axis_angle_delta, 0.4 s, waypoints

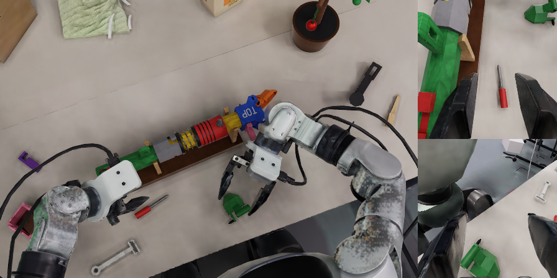R 182 -30 106, -61 70 -36, 68 70 21, 54. L 256 129 117, 11 -65 -76, -99 -17 1, 33. Camera 66 65 940, 28 -10 -96, -33 -94 0

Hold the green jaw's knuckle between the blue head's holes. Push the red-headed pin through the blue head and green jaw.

right position: 1.3 0.2 -1.9; rotation: -0.35 -0.64 0.68 28.0; gripper: 5.5
left position: -1.0 2.1 -2.7; rotation: -0.91 -0.11 0.39 3.2; gripper: 3.2
